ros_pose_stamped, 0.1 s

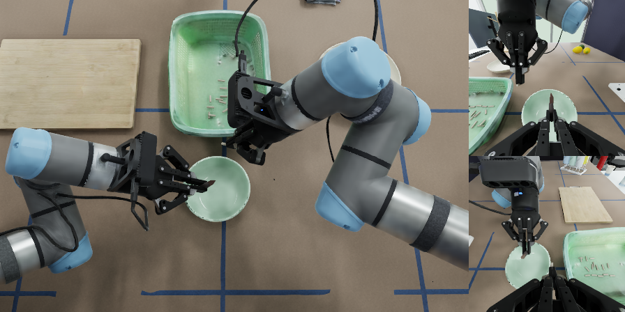R 464 -26 125, 1 52 -86, 100 -1 0, 3. L 394 39 78, -1 -82 -58, -100 2 0, 11. Camera 189 -18 796, 35 -1 -94, -1 -100 1
right_pose: {position: {x: 0.4639, y: -0.0260, z: 0.1251}, orientation: {x: -0.685, y: -0.677, z: -0.192, w: 0.188}}
right_gripper: {position: 0.0033}
left_pose: {position: {x: 0.3936, y: 0.0390, z: 0.0782}, orientation: {x: 0.624, y: -0.632, z: 0.322, w: 0.329}}
left_gripper: {position: 0.0106}

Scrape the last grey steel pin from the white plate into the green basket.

right_pose: {position: {x: 0.5560, y: -0.0243, z: 0.1125}, orientation: {x: -0.700, y: -0.691, z: -0.129, w: 0.126}}
right_gripper: {position: 0.0004}
left_pose: {position: {x: 0.3933, y: 0.0385, z: 0.0788}, orientation: {x: 0.623, y: -0.632, z: 0.322, w: 0.330}}
left_gripper: {position: 0.0002}
